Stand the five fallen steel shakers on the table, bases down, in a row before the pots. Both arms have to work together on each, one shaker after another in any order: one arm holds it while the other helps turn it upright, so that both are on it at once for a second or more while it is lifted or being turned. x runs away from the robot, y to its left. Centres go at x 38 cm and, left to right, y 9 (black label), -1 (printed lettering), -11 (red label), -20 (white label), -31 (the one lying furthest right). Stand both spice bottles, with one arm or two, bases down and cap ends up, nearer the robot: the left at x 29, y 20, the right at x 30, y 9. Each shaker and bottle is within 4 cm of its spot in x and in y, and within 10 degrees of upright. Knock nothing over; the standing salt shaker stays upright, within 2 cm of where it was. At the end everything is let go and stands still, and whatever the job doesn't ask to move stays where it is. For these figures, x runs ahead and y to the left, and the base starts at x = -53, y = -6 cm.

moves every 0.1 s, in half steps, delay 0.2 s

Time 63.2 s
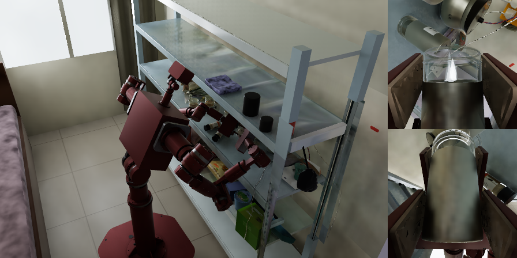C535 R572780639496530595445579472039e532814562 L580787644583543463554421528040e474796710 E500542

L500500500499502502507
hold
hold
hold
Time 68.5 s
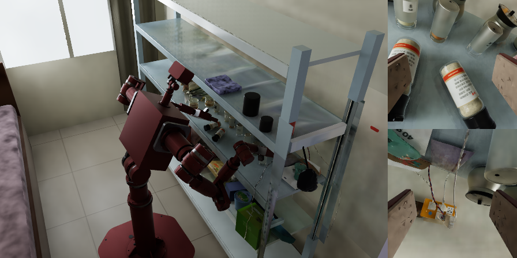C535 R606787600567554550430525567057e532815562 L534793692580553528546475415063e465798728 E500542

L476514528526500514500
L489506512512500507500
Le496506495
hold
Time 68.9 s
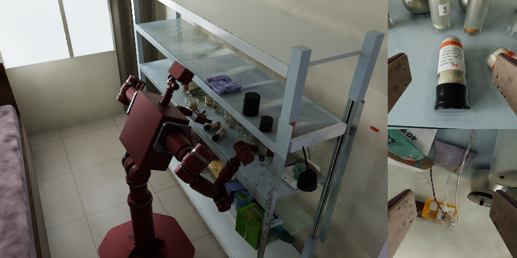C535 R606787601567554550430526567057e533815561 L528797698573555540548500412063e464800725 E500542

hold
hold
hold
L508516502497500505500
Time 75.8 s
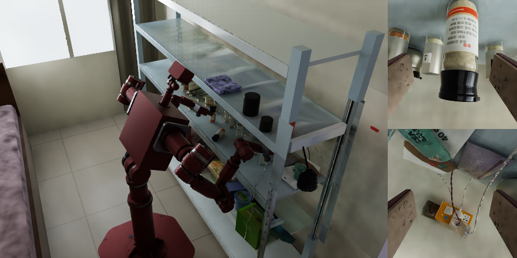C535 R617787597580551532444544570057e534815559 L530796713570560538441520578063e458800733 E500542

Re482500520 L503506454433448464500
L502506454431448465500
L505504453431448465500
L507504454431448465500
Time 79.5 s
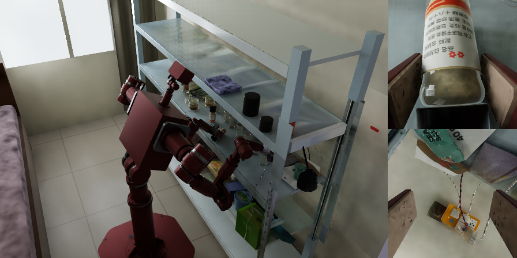C535 R619787597582549528447549570058e531815561 L544813677548571552573500432040e478792696 E500542

L498490499
L498478499502502501490
L496450498516512504490
L493428496528522506490e535446507
L493436496527520505490e533448511
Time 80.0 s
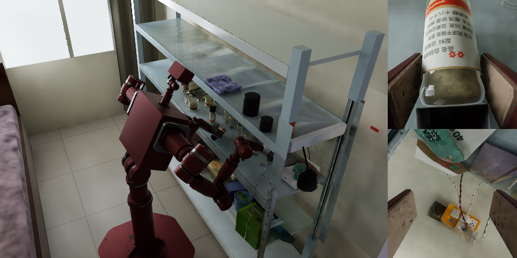C535 R619787597582549528447549570058e531815561 L543808677549569554571505429040e480789696 E500542

L496450500525516504490
L497474501512510502490
L500494500
hold
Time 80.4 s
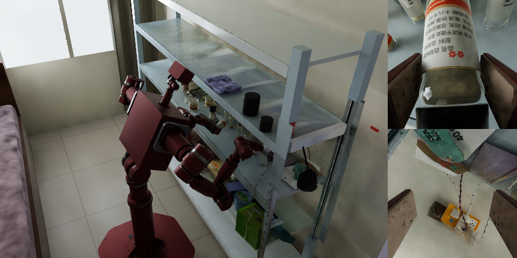C535 R619787597582549528447549570058e531815561 L542797676553562558561519423040e485782697 E500542

hold
hold
L503492504510510507490
L502484508519520515490
L503480511523532517490
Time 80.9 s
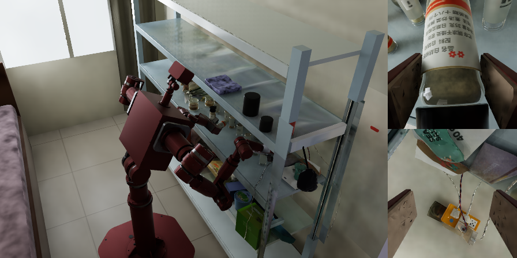C535 R619787597582549528447549570058e531815561 L542797677554562557558523422040e486780698 E500542

L506478510526542519490
L505478512529544518490e514456558
L505478512529544518490e511452559
L507470517544552528490
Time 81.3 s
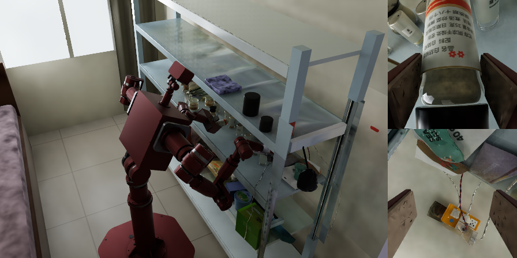C535 R619787597582549528447549570058e531815561 L543792679561559553529545416040e488773706 E500542

L508466523558558536490
L509476525560558537490
L507488524559556539490
L497492514548550524490
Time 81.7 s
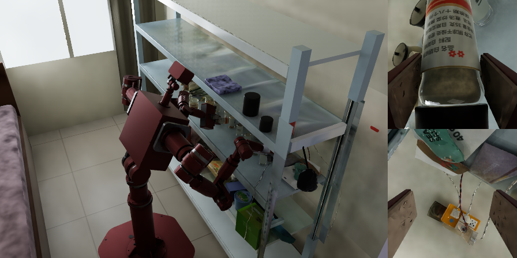C535 R619787596582549528447549570058e531815561 L544787683568556547480576438040e490761717 E500542

L487494502537546511490
L484498500536546508490e487492541
L484498500536544508490e484498542
L493500510550548516490
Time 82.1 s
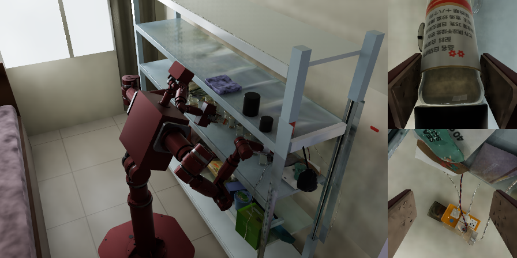C535 R619787596582549528447549570058e531815561 L543785684577551538453586480040e488752727 E500542

L503496520565550524490
L507500524568550526490
L506508522565550526490
L505520523566534525490
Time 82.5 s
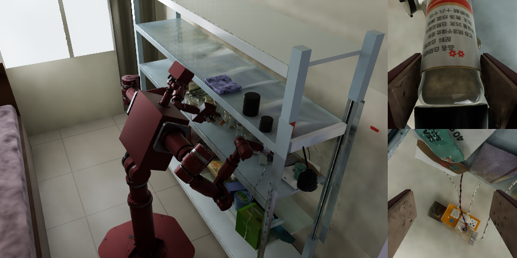C535 R619787596582549528447549570058e531815562 L542785687582549531442572539040e485753734 E500542

L506530526566518520490
L508532523567530527490e504474505
L507534520561544538490e487474532
L505540516540536535490
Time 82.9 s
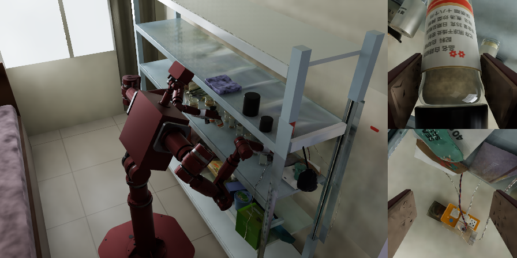C535 R619787597582549528447549570058e531815562 L543791691580549535447528580040e482757738 E500542

L503544511525526529490
L520540518502500533490
L537534525486476538490e512502482
L524520511490484522490e509516484
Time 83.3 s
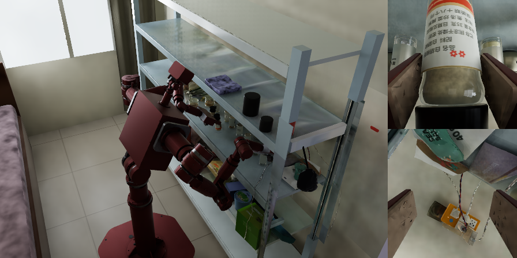C535 R619787597582549528447549570058e531815562 L545800696570563533458500591040e481753742 E500542

L504514500494496506490
L500506500
hold
L498504499
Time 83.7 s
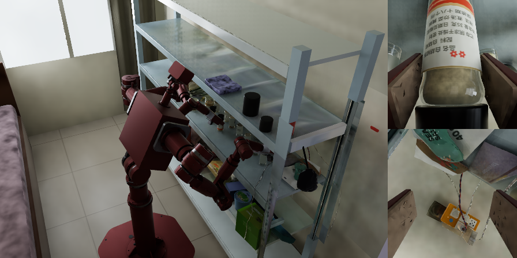C535 R619787597582549528447549570058e531815562 L549801697562570534452500588040e481753740 E500542

L498504499
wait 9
L498502499500498500520
L496502498500498500520
L498502499500500500506
hold
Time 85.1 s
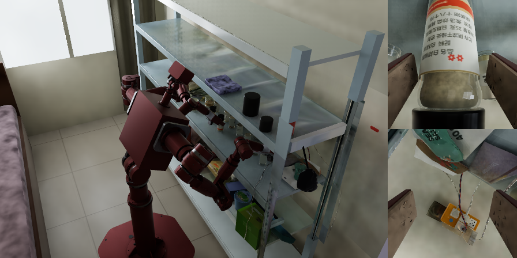C535 R619787597582549528447549570058e531815562 L549802697562571534451500587059e481753740 E500542

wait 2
L489492494502500496500
L481486489504500493500
L465470481508500486500
L451456473511500481500
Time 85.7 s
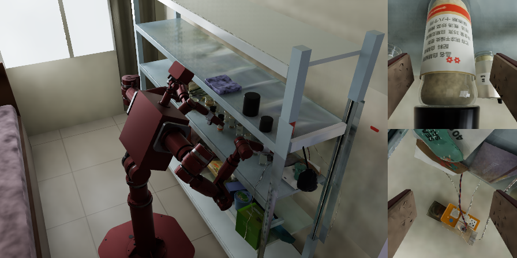C535 R619787597582549528447549570058e531815562 L546801696563569535451500587059e482754739 E500542

L454452475512502482500e515520467
L463450480511502483500e514522466
L477466488507500488500
L489478492504500493500
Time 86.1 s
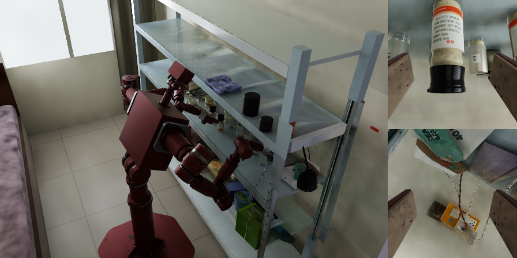C535 R619787597582549528447549570058e531815562 L537791692572556541451499587059e484755734 E500542

L495490497
Le498512499
Le497512501
hold
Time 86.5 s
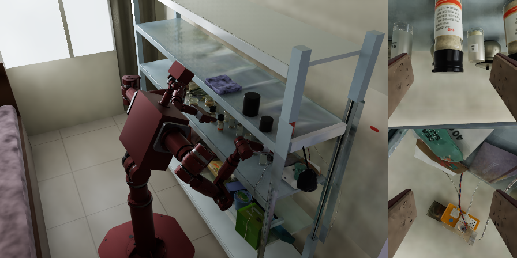C535 R619787597582549528447549570058e531815562 L536788691574553541451499587059e486756731 E500542

hold
hold
hold
hold
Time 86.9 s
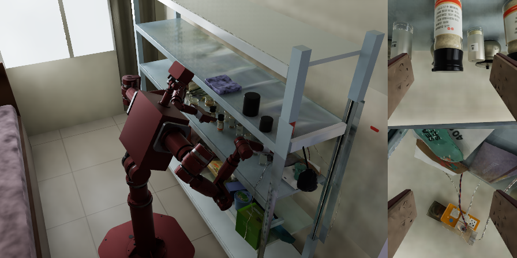C535 R619787597582549528447549570058e531815562 L535788691574553541451499587059e485757731 E500542

hold
hold
hold
hold
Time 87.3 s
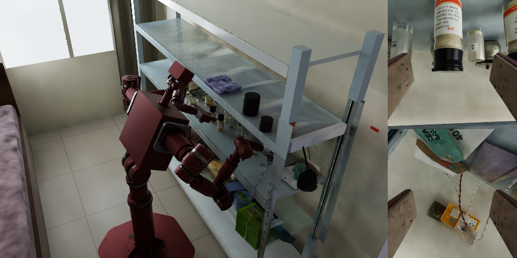C535 R619787597582549528447549570058e531815562 L535788691574553541451499587059e485757731 E500542

hold
hold
hold
hold
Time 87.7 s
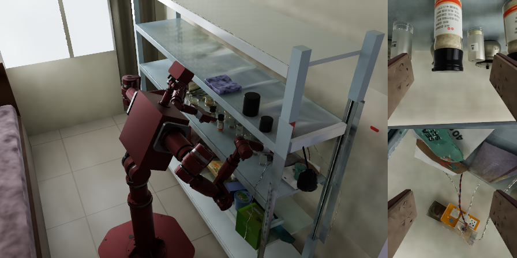C535 R619787597582549528447549570058e531815562 L535788691574553541451499587059e485757731 E500542

done
